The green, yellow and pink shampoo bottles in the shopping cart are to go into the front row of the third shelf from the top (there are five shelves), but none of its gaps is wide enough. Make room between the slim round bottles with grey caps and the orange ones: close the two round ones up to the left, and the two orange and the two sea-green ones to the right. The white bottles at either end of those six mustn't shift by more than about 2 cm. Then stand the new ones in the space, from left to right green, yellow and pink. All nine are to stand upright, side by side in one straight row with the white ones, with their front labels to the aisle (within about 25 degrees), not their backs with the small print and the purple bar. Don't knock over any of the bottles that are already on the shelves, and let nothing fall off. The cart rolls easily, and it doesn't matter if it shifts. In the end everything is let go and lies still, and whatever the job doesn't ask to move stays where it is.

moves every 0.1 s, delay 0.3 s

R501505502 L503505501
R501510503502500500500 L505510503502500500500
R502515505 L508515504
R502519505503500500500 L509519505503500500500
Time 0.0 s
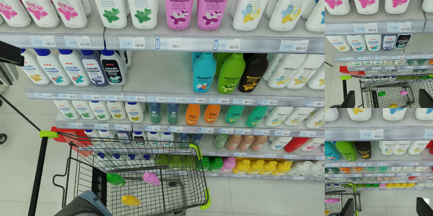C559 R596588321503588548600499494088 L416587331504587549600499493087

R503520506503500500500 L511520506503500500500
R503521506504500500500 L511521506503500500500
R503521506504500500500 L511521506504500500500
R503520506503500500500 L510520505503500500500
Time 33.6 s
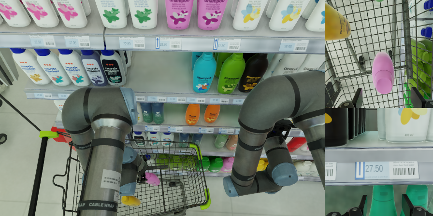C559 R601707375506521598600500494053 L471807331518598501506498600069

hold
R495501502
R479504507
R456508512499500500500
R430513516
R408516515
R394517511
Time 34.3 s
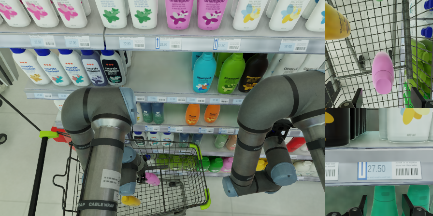C559 R598707376506521598600500494053 L471807332519598501505498600069

R390515504
R399512497
R420509494501500500500
R446506493
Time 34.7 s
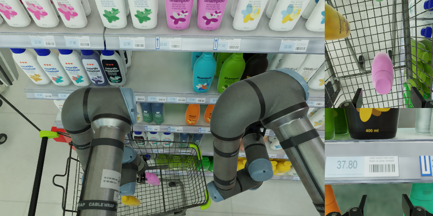C559 R573711380505522597600500494053 L471807332518598501506498600069

R468504495
R484502497
R492502498
R497501499
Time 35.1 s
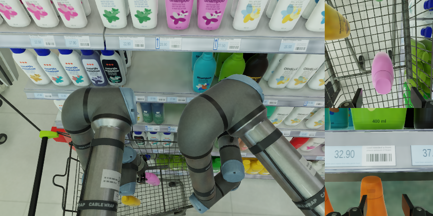C559 R558713379505521598600500494053 L471807332518598501506497600069

hold
hold
hold
hold
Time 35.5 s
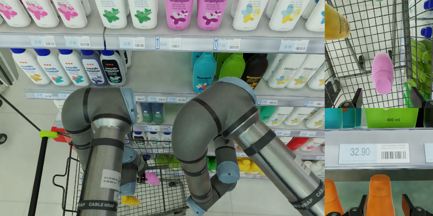C559 R556713379505521598600500494053 L471807332518598501506498600069

R500501506503500500500 L500505499
R499502511505500500500 L499511498501500501500
R499502517508500499500 L500516498
R498502520510500499500 L501520499
R499501522510500499500 L502522500
R499500523511500499500 L503523501501500501500
R500500524508500500500 L503523501
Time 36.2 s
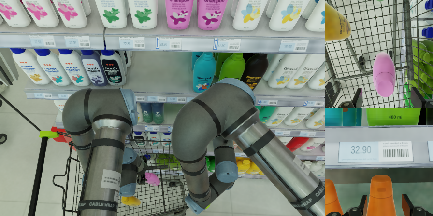C559 R556714381506516598600500494053 L471810331518598502506497600069

R501499524506500500500 L504523502
R501499524504500500500 L504523502
R501500524 L504524502
R501500520501500500460 L504524501
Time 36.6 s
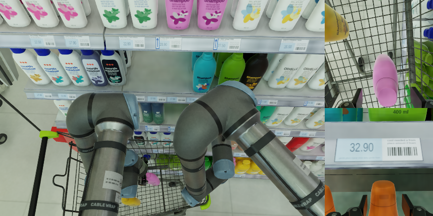C559 R555714387506509599600500494053 L471815331517598502506497600069

R501500515500500500460 L504524501
R501500510500500500460 L503519501500500501460
R501499506 L502514501500500501460
R500498503500500500460 L502509501500500501460
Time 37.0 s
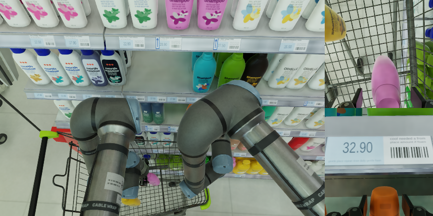C559 R556714392506507600600500494053 L472821331517598502506497600069

R500498502500500500463 L501505501
R501492501500500500463 L501503501501500500460
R502487501500500500463 L500502500501500500460
R507486500 L500496500500500500460
